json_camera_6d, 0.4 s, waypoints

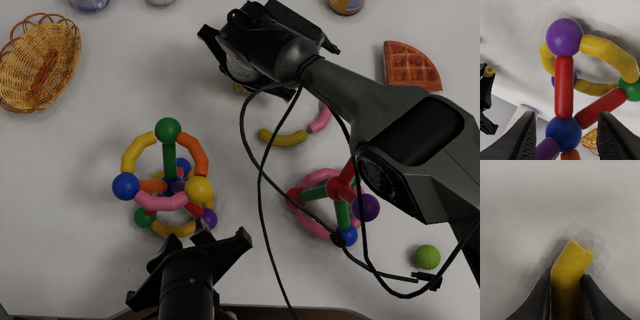R 9 -136 895, -1 6 100, 81 58 -3, 16. L -63 97 718, -5 -45 89, -84 50 20, 36. Camera 805, -1 -36 -93
{"right": {"position": [0.009, -0.136, 0.895], "rotation": [0.582, -0.812, 0.050, 0.813, 0.581, -0.026], "gripper": 0.016}, "left": {"position": [-0.063, 0.097, 0.718], "rotation": [0.540, 0.737, 0.405, -0.840, 0.503, 0.205], "gripper": 0.036}}

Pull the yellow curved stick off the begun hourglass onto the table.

{"right": {"position": [0.009, -0.137, 0.894], "rotation": [0.583, -0.811, 0.049, 0.812, 0.583, -0.017], "gripper": 0.030}, "left": {"position": [-0.064, 0.097, 0.719], "rotation": [0.539, 0.738, 0.406, -0.840, 0.503, 0.203], "gripper": 0.037}}
